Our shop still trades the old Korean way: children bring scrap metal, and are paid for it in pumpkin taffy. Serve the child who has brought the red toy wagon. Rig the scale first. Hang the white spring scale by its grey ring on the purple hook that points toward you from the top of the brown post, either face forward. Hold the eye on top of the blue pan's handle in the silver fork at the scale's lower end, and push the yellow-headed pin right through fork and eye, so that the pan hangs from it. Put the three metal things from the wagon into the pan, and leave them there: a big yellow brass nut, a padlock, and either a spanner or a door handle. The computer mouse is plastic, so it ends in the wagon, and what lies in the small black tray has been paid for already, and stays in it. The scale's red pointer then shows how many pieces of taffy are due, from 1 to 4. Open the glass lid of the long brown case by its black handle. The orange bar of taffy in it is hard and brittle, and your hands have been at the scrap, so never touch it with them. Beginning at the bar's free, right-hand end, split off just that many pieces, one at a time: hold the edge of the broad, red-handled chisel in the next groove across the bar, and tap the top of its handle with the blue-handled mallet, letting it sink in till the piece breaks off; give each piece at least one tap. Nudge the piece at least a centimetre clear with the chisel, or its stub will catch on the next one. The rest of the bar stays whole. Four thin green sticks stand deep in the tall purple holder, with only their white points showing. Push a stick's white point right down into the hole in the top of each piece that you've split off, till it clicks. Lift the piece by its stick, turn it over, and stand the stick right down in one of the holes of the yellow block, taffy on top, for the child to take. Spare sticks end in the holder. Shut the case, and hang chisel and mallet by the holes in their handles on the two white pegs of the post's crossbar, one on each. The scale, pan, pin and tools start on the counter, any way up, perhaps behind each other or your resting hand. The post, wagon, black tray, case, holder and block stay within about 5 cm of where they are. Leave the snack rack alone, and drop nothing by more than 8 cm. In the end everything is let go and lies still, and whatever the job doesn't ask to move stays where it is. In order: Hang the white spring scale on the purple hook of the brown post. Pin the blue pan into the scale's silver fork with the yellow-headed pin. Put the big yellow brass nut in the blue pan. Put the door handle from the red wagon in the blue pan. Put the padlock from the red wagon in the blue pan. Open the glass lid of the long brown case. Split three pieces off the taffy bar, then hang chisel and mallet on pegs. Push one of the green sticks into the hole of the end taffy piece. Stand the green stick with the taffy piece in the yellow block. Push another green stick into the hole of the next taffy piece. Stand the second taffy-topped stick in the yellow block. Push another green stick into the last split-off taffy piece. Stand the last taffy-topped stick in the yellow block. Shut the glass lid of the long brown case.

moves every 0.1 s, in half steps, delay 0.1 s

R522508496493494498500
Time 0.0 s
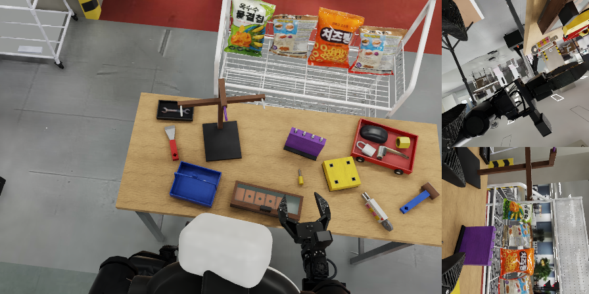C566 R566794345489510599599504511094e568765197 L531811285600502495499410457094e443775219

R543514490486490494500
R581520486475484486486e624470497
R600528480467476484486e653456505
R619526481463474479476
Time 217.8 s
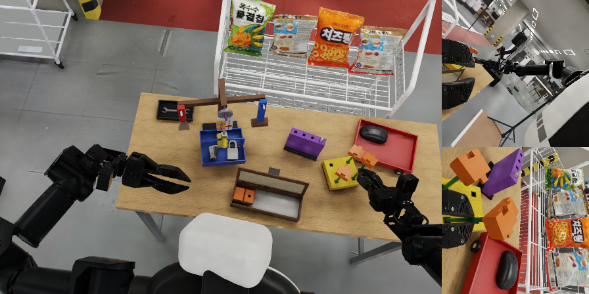C566 R622810365475552582597517519007e638717249 L484754332597513478475566429021e383741278

hold
hold
R498500501
R496502501
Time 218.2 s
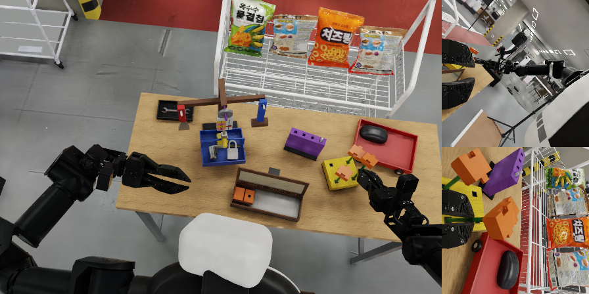C566 R622810365475552582597517519007e638717249 L484754332597513478475566429021e383741278

R496502501501500498495
R498502501503500497495
R497504497507500496495
R496506495509498493495
R496506495505498496495
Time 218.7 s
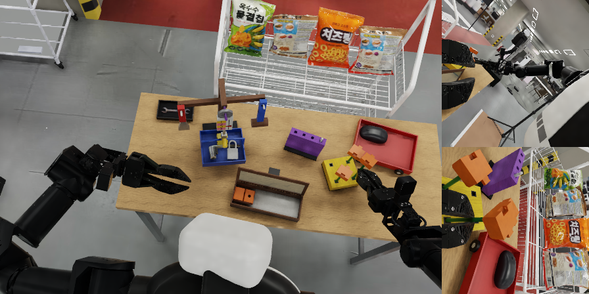C566 R621810365476548584597513520007e638717250 L484754332597513478475566429021e383741278

R499506498
R499504498
hold
R500502500
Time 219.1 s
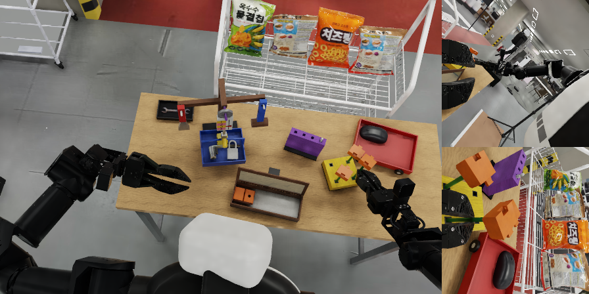C566 R621811365476548585597513520007e638717251 L484754332597513478475566429021e383741278

R500502500
R497504497507500496495
R494508493514500492495
R496510493509500493495
R495514491505500495495
R494512493509500493495
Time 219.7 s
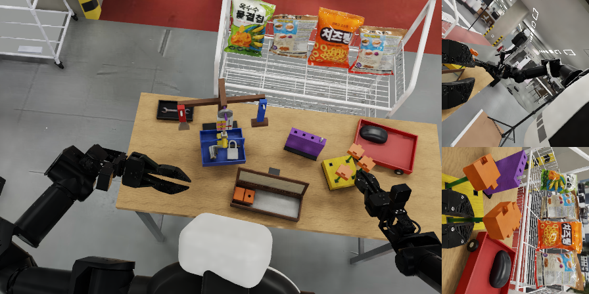C566 R621811364479542588598506520007e637719255 L484754332597513478475566429021e383741278

R495516491509500493495
R495518491507500494495
R496520493505498495495
R498520492503498497495
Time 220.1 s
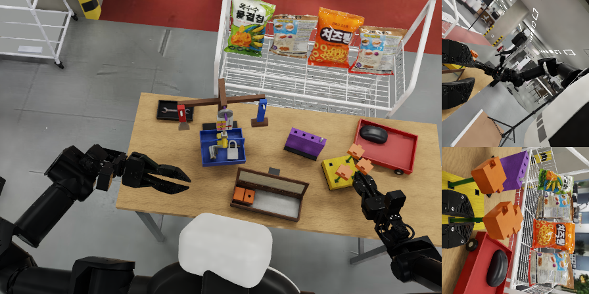C566 R620813364481537591598501521007e636721260 L484754332597513478475566429021e383741278

R498520494
R498522494
R499516496
R499512496
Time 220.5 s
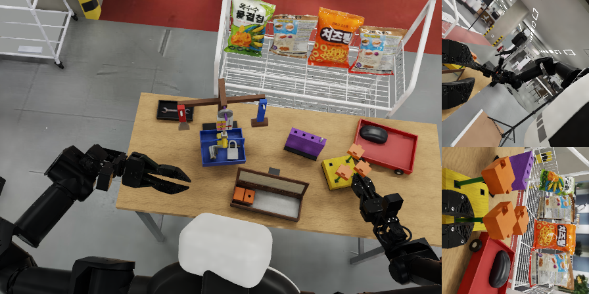C566 R620816363481536591598500521007e635723263 L484754332597513478475566429021e383741278

R497508497
R498506499
R499504498
R499506496
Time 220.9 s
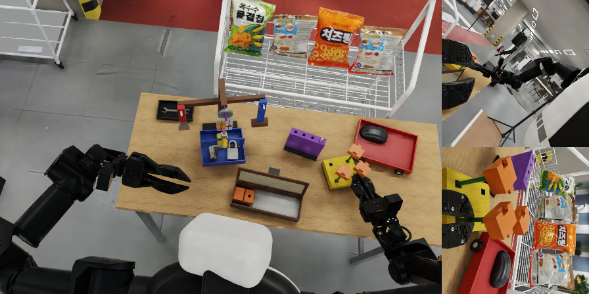C566 R620816363481536591598500521007e635724264 L484754332597513478475566429021e383741278

R499506496
R499506496
R499506496
R499506496
R499504496
R499504498
R499502498
R499500498
R499500498499500498516
R498502499499500498516
R498500499500500500513
R501496502501500502506
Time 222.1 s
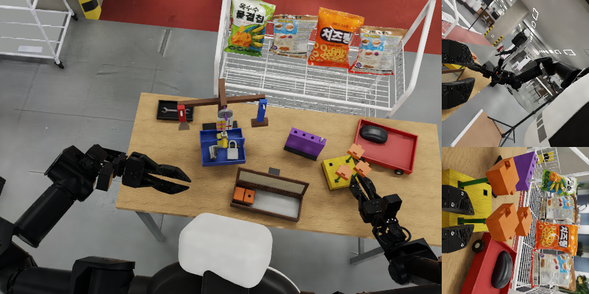C566 R620817363481537591598500521019e635724263 L484754332597513478475566429021e383741278

R501496502
R502496501
R502496501
R503496503
R505486480
R509478458
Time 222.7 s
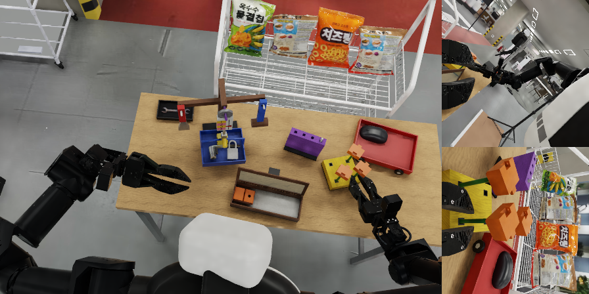C566 R620816361480537591598500522020e636723260 L484754332597513478475566429021e383741278

R516476446
R513474449
R493472460500488494500
R475472472501474487500
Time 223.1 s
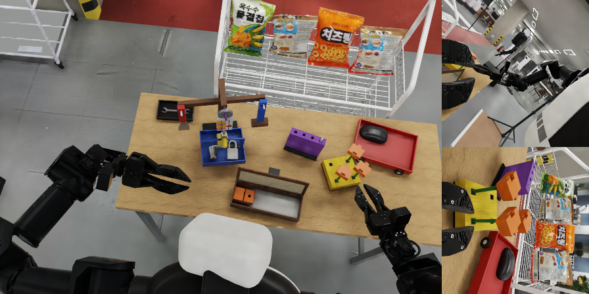C566 R621813349477539589597498526020e637719248 L484754332597513478475566429021e383741278

R461456478503458481507
R449450473503444474507
R449444479507440471510
R446444486508440469507
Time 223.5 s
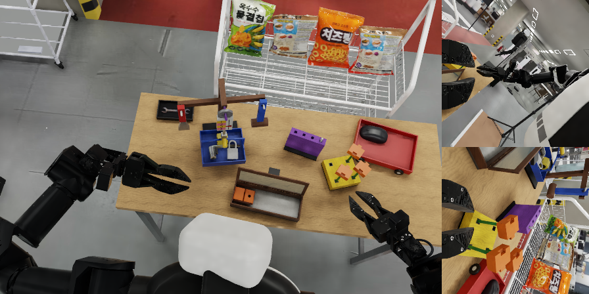C566 R608804340448546572573480565028e637716236 L484754332597513478475566429021e383741278

R444448493508440469510
R442448500510438468507
R442454508509438466510
R439458513509440466507
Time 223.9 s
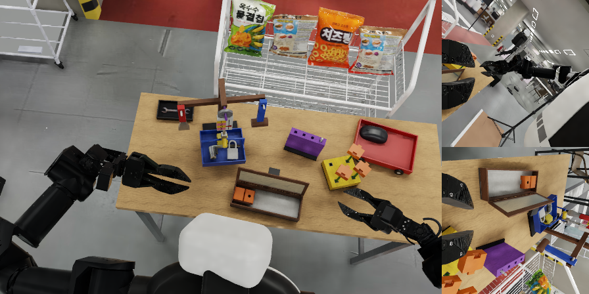C566 R597798338434557548535466587036e637715238 L484754332597513478475566429021e383741278

R437460520511438466510
R434464523511438464507
R431468529511438464510
R431474534509440464507
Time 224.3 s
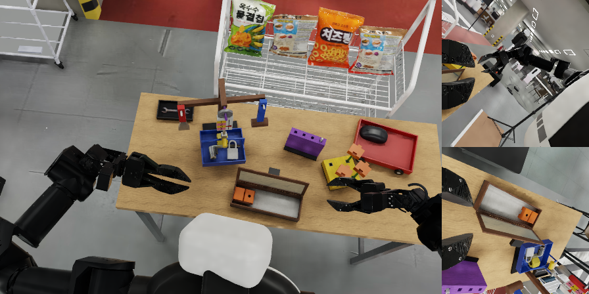C566 R583792340435573521483459590046e637713252 L484754332597513478475566429021e383741278

R432480540508440462510
R433486543510440460508
R428492547510440460508
R427498549508440460505
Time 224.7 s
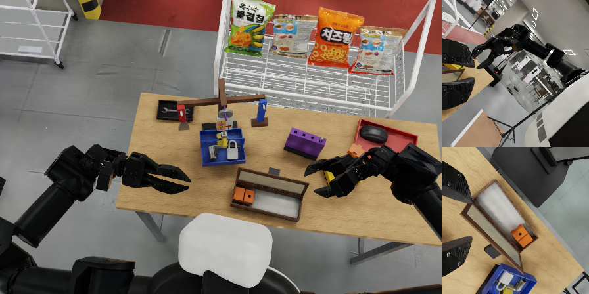C566 R569791348455589499435468569056e631709277 L484754332597513478475566429021e383741278

R427506551506442461500e417460643
R430514553506446461500e399462636
R444520545504454463500
R452520538502462470500
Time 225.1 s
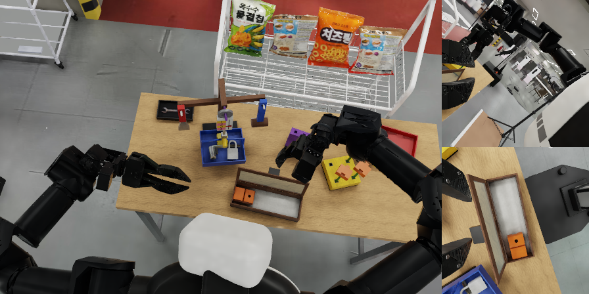C566 R554794357484598490407489536058e615704302 L484754332597513478475566429021e383741278

R466518528502474479500
R476516517502484485500
R492508508500492494500
R499502502
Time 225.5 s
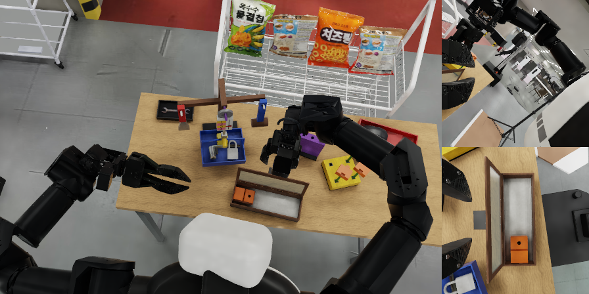C566 R549797361497599489403499523058e603703312 L484754332597513478475566429021e383741278

hold
hold
hold
R500520500
R500538500
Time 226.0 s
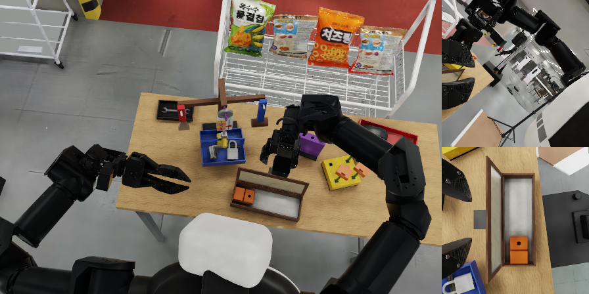C566 R549798362496599490403499523058e602704313 L484754332597513478475566429021e383741278

R498548494
R498546494
R498538494
R499532496
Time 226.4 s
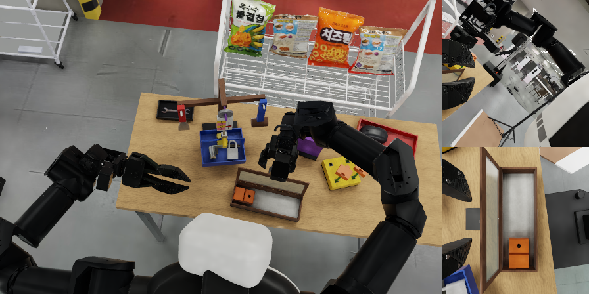C566 R549807360497599490403499523058e602707313 L484754332597513478475566429021e383741278

R500518500499500498495
R500506500498500499495
R500500500500500500495
R500500500500500500494
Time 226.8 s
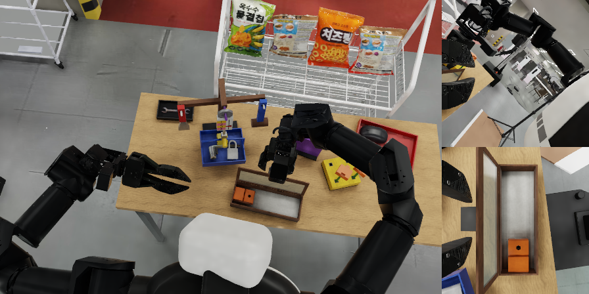C566 R549809360497599489403500522054e601709314 L484754332597513478475566429021e383741278

R498500501500500500494
R498500501500500500494
R498500499500500500494
R498500499500500500494
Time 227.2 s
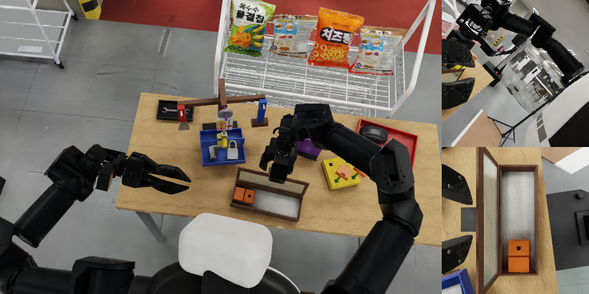C566 R549809360497599489403500523048e601709314 L484754332597513478475566429021e383741278

R499500498500500500494
R500500500500500500494
R500500500500502500494
R498500501500502500494
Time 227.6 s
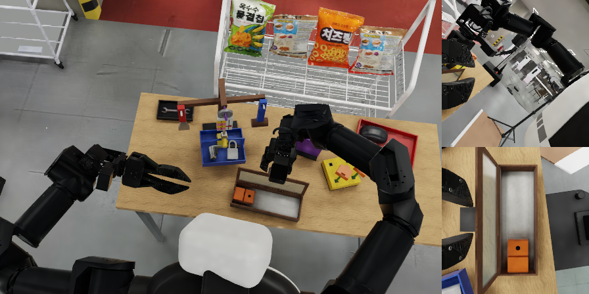C566 R549809360497599489403500523041e601709314 L484754332597513478475566429021e383741278

R498500501500500500494
R500500500500500500494
R500500500500500500494
R498500499500500500494
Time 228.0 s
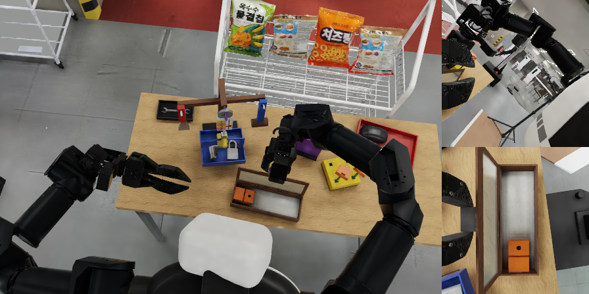C566 R549809361497599489403500523036e601709314 L484754332597513478475566429021e383741278

R498500499500500500495
R498500499500500500495
R498500499500500500507
hold
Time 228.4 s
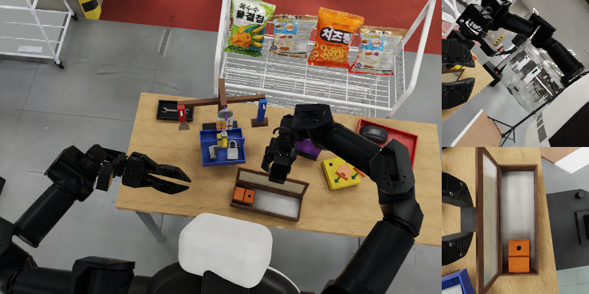C566 R549809361497599489403500523036e601709314 L484754332597513478475566429021e383741278

hold
hold
R496496495502500499500
R497494488506500498500
R495492481508498498500
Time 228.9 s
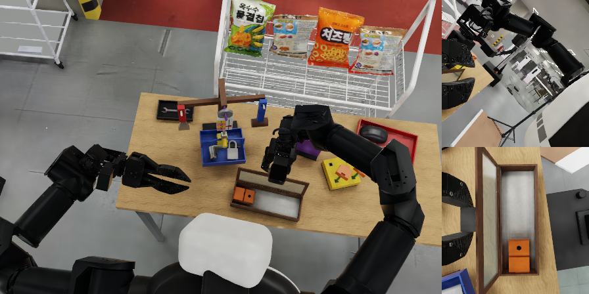C566 R549809360498600492403500524036e603708313 L484754332597513478475566429021e383741278

R492490477510498497500
R491492475510498497500
R490492472510498499500
R491494469512498499500
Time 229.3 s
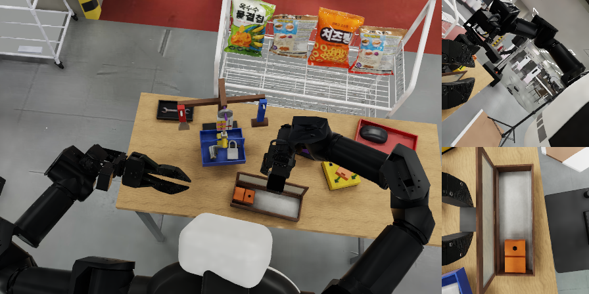C566 R548807356500600500403500524036e608706309 L484754332597513478475566429021e383741278

R491494467512498497500
R488498466512498497500
R488500466512498497500
R489504461512498499500
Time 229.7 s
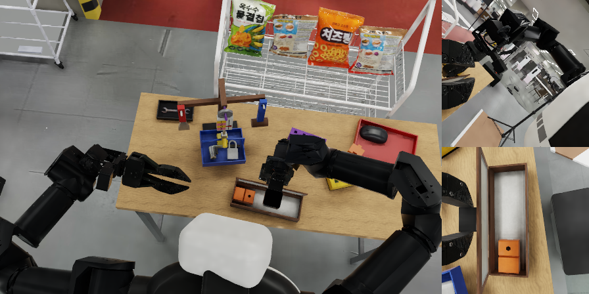C566 R547807350503599511403500523036e612706305 L484754332597513478475566429021e383741278

R489506460514498498500
R488512458513500496500
R488516456512498497500
R486522458510498497500
